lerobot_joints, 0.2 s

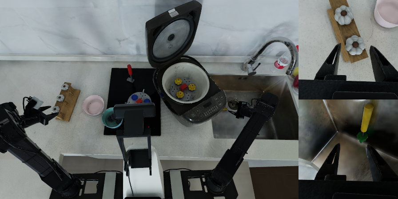R joints -44 151 -86 -2 57 58, 373 -570 103, 54 42 -73, -83 16 -53, 49. L joints 46 97 -46 7 -57 65, 311 444 326, 60 -39 -70, -54 -84 0, 52. Camera 20 -43 1116, 39 0 -92, -3 -100 -1
{"right_j1.pos": -43.9, "right_j2.pos": 150.7, "right_j3.pos": -85.7, "right_j4.pos": -2.2, "right_j5.pos": 56.9, "right_j6.pos": 58.2, "right_grip.pos": 49, "left_j1.pos": 46.0, "left_j2.pos": 97.5, "left_j3.pos": -45.9, "left_j4.pos": 7.0, "left_j5.pos": -56.6, "left_j6.pos": 65.3, "left_grip.pos": 51}

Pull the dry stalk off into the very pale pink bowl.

{"right_j1.pos": -45.6, "right_j2.pos": 145.0, "right_j3.pos": -84.5, "right_j4.pos": 4.0, "right_j5.pos": 58.1, "right_j6.pos": 55.6, "right_grip.pos": 50, "left_j1.pos": 43.5, "left_j2.pos": 98.1, "left_j3.pos": -44.0, "left_j4.pos": 2.1, "left_j5.pos": -55.4, "left_j6.pos": 62.2, "left_grip.pos": 50}
